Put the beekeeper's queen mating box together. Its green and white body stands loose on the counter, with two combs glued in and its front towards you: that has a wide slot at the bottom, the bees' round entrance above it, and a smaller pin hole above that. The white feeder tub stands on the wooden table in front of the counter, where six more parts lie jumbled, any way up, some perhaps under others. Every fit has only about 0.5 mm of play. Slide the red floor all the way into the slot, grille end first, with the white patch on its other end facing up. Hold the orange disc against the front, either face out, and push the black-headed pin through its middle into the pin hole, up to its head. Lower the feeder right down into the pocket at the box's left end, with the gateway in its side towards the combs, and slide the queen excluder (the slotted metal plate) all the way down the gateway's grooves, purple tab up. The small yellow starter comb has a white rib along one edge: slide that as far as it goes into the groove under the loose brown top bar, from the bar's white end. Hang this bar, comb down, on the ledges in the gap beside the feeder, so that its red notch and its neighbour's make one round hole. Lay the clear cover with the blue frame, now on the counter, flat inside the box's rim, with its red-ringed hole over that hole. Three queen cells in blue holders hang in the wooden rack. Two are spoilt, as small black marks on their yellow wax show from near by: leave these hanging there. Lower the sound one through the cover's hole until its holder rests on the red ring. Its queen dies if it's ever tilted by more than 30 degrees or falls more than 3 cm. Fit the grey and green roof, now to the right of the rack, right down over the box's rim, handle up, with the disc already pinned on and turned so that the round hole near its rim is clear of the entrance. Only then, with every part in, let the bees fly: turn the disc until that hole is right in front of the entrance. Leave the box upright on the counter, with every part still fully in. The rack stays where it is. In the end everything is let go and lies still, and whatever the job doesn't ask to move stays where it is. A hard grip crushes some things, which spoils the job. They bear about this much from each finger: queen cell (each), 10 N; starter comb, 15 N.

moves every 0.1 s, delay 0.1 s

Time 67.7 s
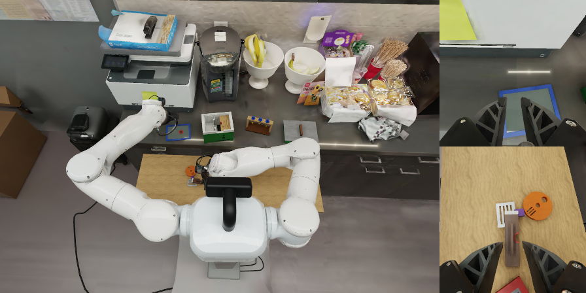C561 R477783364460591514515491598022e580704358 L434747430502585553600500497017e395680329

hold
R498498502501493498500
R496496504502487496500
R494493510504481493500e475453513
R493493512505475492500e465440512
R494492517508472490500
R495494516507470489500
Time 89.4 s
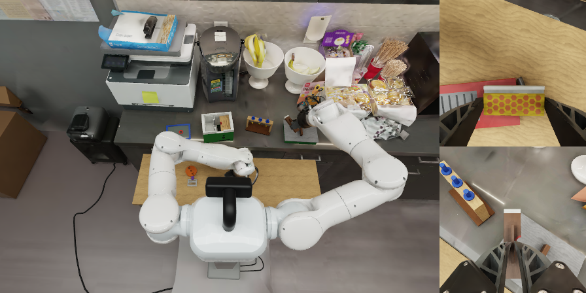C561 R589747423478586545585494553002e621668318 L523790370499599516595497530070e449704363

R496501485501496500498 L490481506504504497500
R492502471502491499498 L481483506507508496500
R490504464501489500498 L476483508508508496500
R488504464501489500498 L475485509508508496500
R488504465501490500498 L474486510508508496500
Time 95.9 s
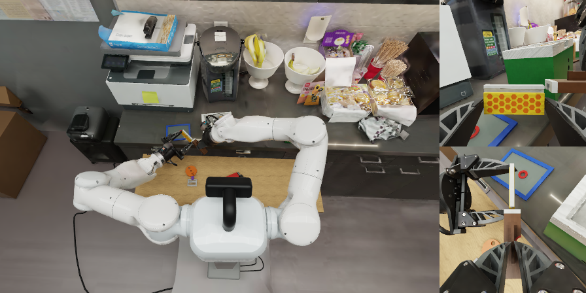C561 R475759399451585519566521572002e576671359 L458764414568509573571516431070e390699319

Le499505496
Le499505496
hold
hold
hold
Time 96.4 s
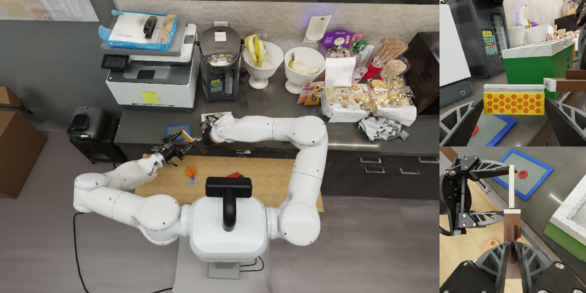C561 R475759399451585519566521572002e576671359 L458764413568509573571516431070e390700318

hold
hold
hold
hold
L501500499
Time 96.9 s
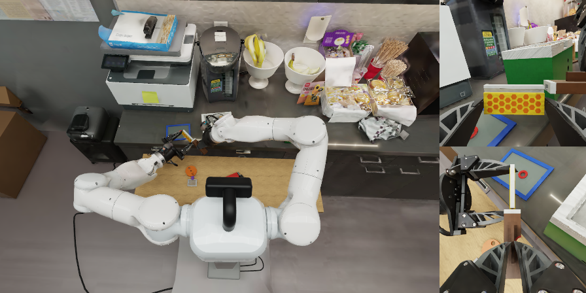C561 R475759399451585519566521572002e576671359 L458764413568508573571516431070e390700318

L501500498
L501500498
L501501499
L501501499
L501501499
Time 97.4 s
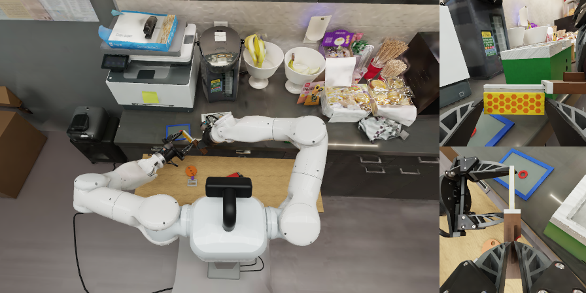C561 R475759399451585519566521572002e576671359 L459764413568508573571516431070e390700318

L502501498
L503501497
L503501497
L502500498
hold
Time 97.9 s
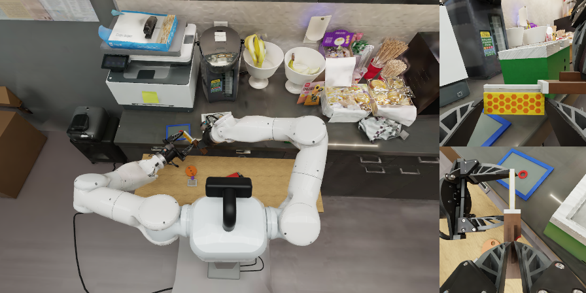C561 R475759399451585519566521572002e576671359 L459764412568508573571516431070e390700318

hold
hold
L504501496
L509502492
L512503489
L512503489
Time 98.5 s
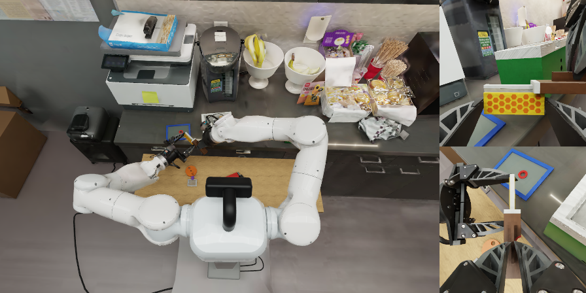C561 R475759399451585520566521572002e576671359 L462765409568508573571517432070e390700318

L511503489
L511503489
L512503489
L512503489
L511503489
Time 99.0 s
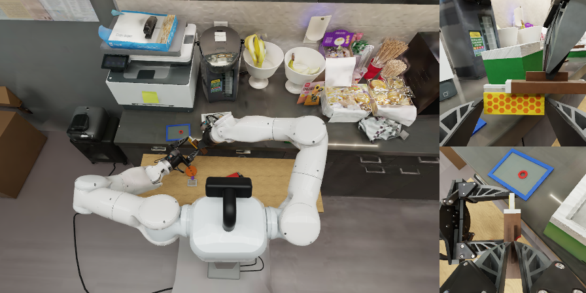C561 R475759399451585520566521572002e576671359 L467766405568508573571517432070e390701317

L511503490
L508502493
L507502494
L507501495
L507502494e500506497
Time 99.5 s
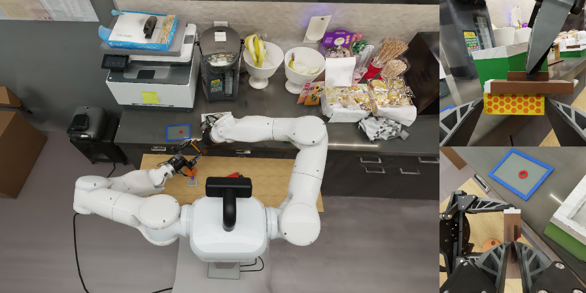C561 R475759399451585519566522572002e576671359 L470767401568508573571517432070e390701317

L506501495e500506497
L505501495
L504501496
L503501498
L502500499
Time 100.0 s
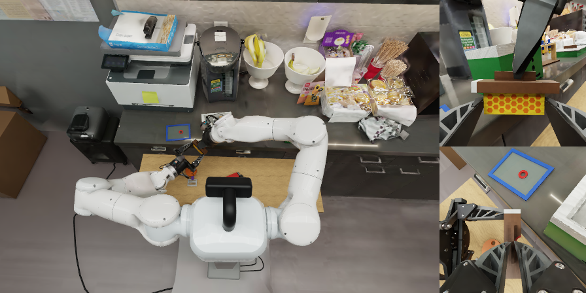C561 R475759399451585519566522572002e576671359 L473768399568509573571516432070e390703316

hold
hold
hold
L501500500501500499515
L501500500501500499515
L500501500500500500509
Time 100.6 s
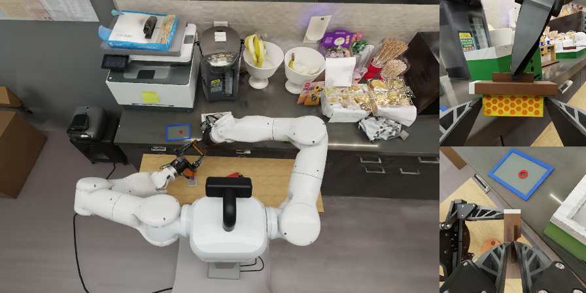C561 R475759399451585519566522572002e576671359 L473768398568508573571516432079e390703316

hold
hold
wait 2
L494499495
L490499490
L490500488
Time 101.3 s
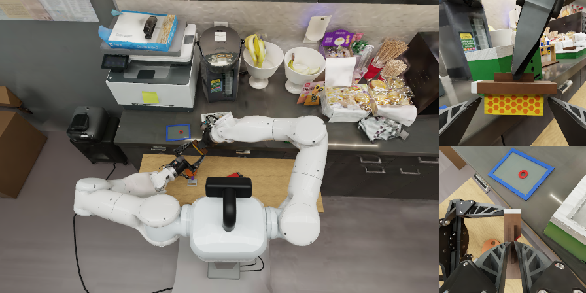C561 R475759399451585519566522572002e576671359 L472767398568507573571516432084e390702316

L492501490
L494501492
L495501492
L496500492
L496500493
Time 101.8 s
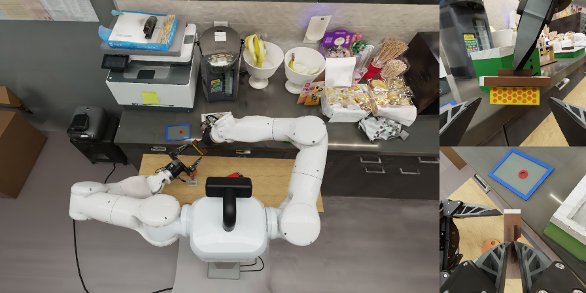C561 R475759399451585519566522572002e576671359 L468767394568507573571516432084e388701312

L495501493
L497501494
L499501497
L501501498
hold
